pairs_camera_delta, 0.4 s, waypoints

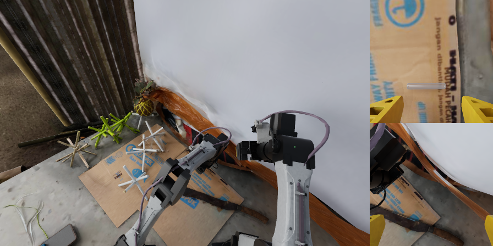R 258 106 661, -1 18 98, 100 0 1, 94. L 93 220 927, -13 52 84, 75 -50 43, 54. Camera 887, 3 -64 -77

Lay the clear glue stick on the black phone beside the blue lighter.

R: rotation rx=+0.1 ry=+0.0 rz=+0.0 | L: position x=-8 y=+17 z=+16 rotation rx=-1.2 ry=-0.4 rz=+0.9 grip=-1
